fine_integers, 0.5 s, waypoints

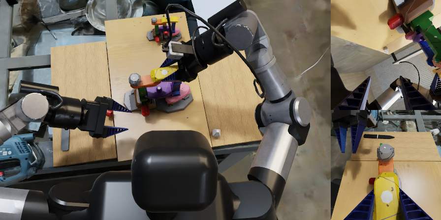R 406 -10 218, -12 76 -64, 99 15 0, 40. L 275 104 165, 7 -81 -59, 89 -21 40, 53. Camera -9 -1 1063, 33 -2 -94, -2 -100 1
40636,-1020,21813,-15468,-18030,-7261,3985,27509,10386,16471,18951,12150,-5354,5326

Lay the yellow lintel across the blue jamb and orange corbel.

40692,-1034,20789,-15606,-17904,-7178,2988,27554,10352,16486,18956,12147,-5349,5432
